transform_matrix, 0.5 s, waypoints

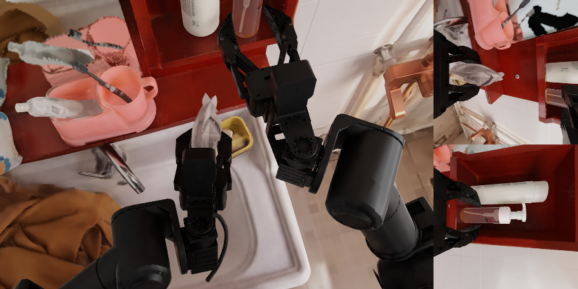R 567 -132 261, 100 0 -8, 0 -100 0, 52. L 464 -34 60, 85 -21 -48, -24 -97 1, 39. Camera 166 17 902, 30 -8 -95, -24 -97 0
right matrix: 0.082 0.002 0.997 0.567 -0.003 -1.000 0.002 -0.132 0.997 -0.004 -0.082 0.261; gripper: 0.052
left matrix: 0.471 -0.239 0.849 0.464 -0.110 -0.971 -0.213 -0.034 0.875 0.007 -0.484 0.060; gripper: 0.039

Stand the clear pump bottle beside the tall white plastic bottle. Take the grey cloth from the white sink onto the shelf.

right matrix: 0.086 0.001 0.996 0.541 -0.002 -1.000 0.001 -0.133 0.996 -0.002 -0.086 0.261
left matrix: 0.508 -0.246 0.825 0.484 -0.129 -0.969 -0.209 -0.033 0.851 0.000 -0.524 0.055; gripper: 0.028
